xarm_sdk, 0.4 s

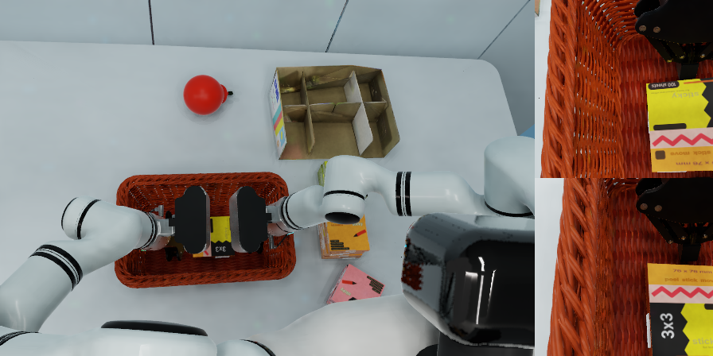R 273 96 18, 11 34 -93, 99 -1 11, 0. L 272 202 17, 20 -32 -93, -98 0 -21, 0. Camera 3 205 928, 39 -17 -91, -9 -98 15
right.set_servo_cartesian([273.0, 95.6, 17.6, 173.2, -20.0, 91.8])
right.set_gripper_position(0)
left.set_servo_cartesian([272.4, 201.8, 17.3, -167.2, -17.9, -94.3])
left.set_gripper_position(0)

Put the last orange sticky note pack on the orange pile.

right.set_servo_cartesian([272.4, 95.9, 16.2, 173.4, -19.9, 91.8])
left.set_servo_cartesian([273.8, 200.7, 16.6, -167.1, -18.0, -94.4])
